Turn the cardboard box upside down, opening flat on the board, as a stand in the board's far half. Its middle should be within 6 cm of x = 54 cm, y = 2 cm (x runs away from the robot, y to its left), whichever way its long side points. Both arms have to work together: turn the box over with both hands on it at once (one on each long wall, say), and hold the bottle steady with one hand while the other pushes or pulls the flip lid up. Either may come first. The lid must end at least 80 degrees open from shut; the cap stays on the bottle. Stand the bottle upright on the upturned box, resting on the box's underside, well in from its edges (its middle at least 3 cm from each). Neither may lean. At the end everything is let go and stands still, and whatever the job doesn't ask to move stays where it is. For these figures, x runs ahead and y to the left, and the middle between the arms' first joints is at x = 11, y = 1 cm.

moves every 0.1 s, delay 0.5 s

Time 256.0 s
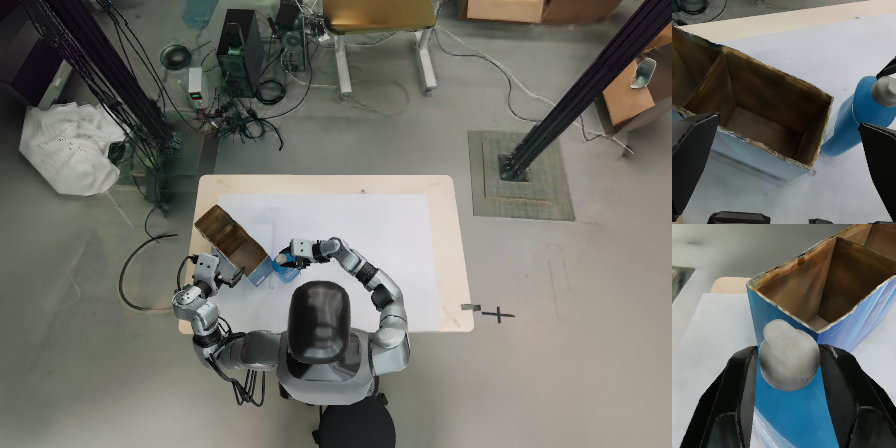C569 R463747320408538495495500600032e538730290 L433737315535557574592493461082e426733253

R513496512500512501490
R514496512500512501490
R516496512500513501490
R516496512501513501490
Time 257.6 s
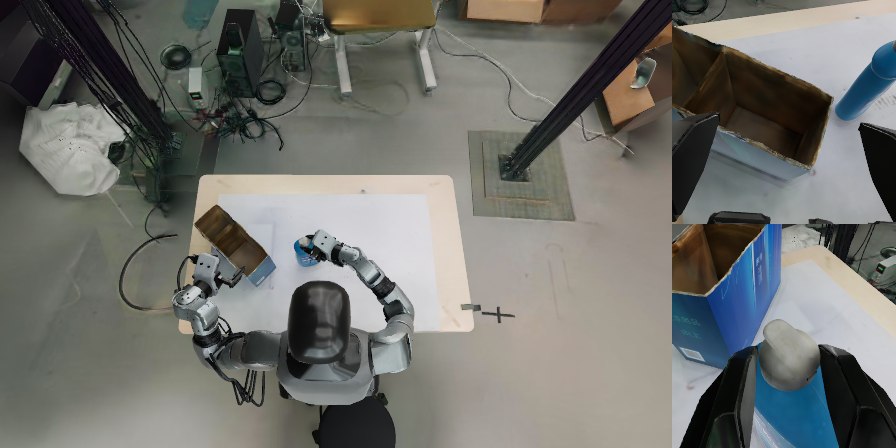C569 R480746333417538541545500589032e547735281 L433737315535557574592493461082e426733253

R515498506501509500490
R518498507501510500490
R518498508500510501490
R514498506500508501490
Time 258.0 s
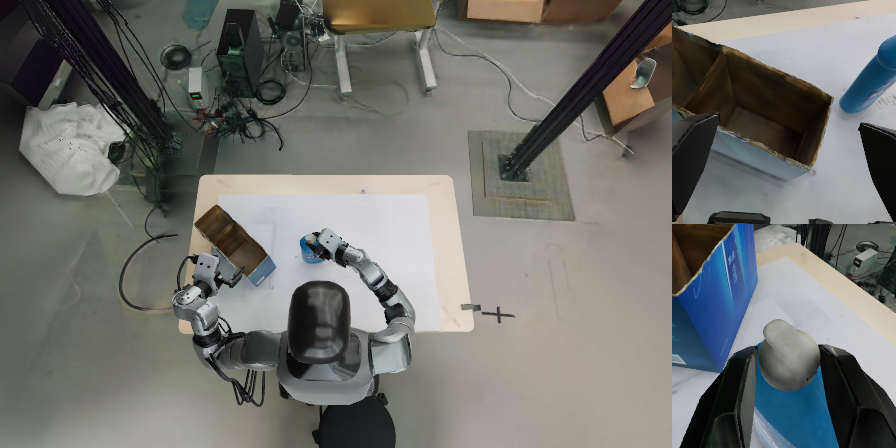C569 R484746336422538550555500584032e547736279 L433737315535557574592493461082e426733253

R514499505500508501490
R515499504501508500490
R517498505501509500490
R518498505501510500490
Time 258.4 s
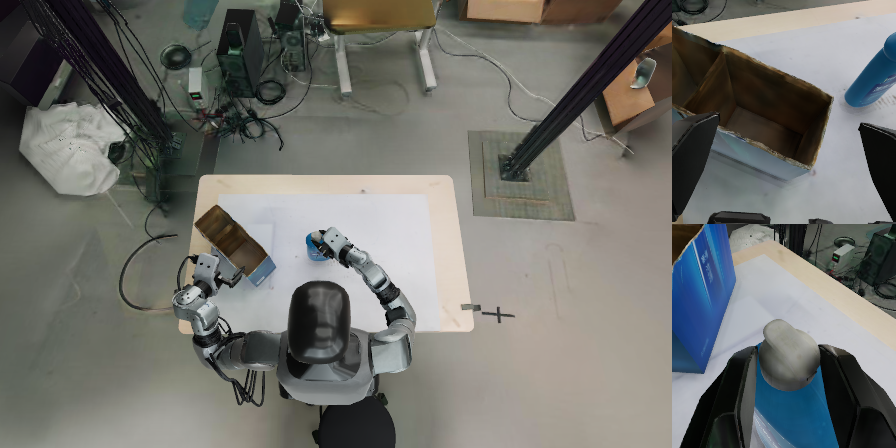C569 R489746338428538558563500578032e548737277 L433737315535557574592493461082e426733253

R514498504500508501490
R514498503500507501490
R515498504501508501490
R518499504501510500490
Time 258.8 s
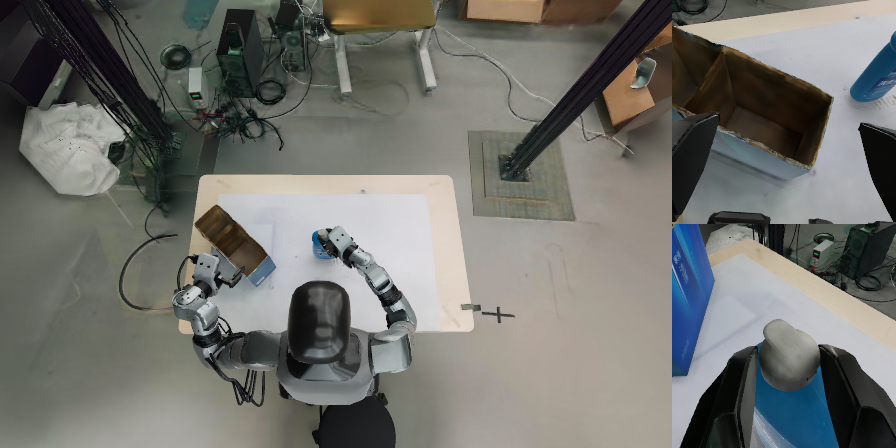C569 R494747340434538565570500571032e549738275 L433737315535557574592493461082e426733253

R518499504501510500490
R514498503500507500490
R514499503500507500490
R516499502500508500490
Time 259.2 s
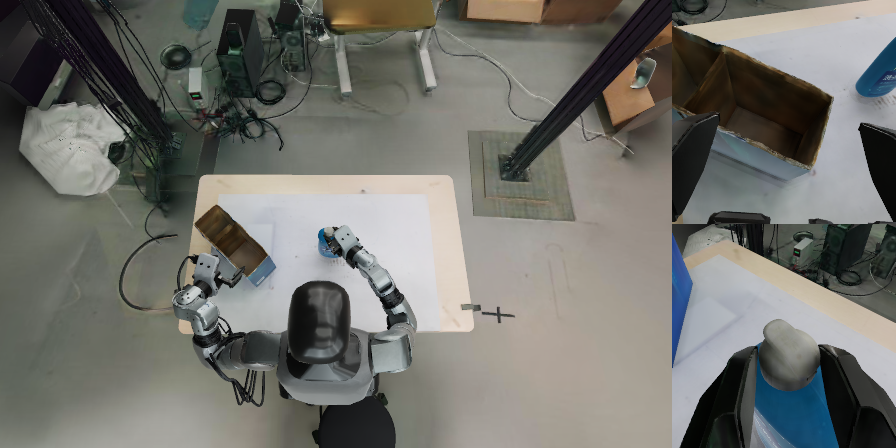C569 R499746341441538571577500564032e549739274 L433737315535557574592493461082e426733253

R517499502501509500490
R518499502501509500490
R514499502501507500490
R515499501500507500490
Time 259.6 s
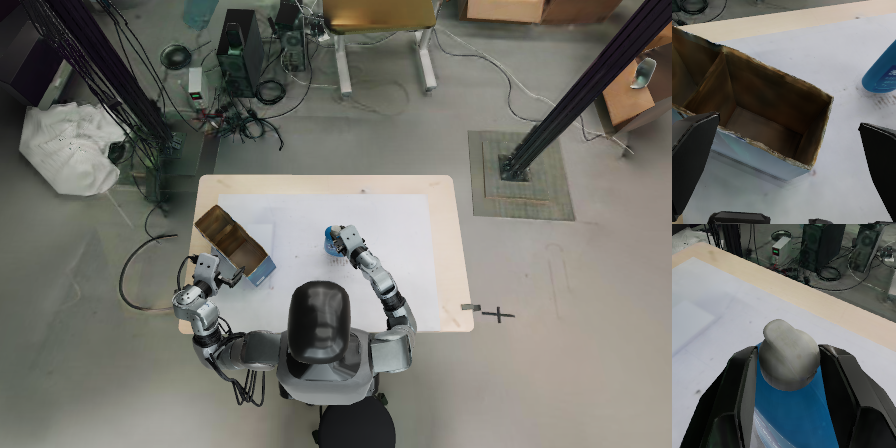C569 R504746343448538576583500556032e549740272 L433737315535557574592493461082e426733253

R516499500500508500490
R518500500500509500490
R518500500501509500490
R514500500501507500490
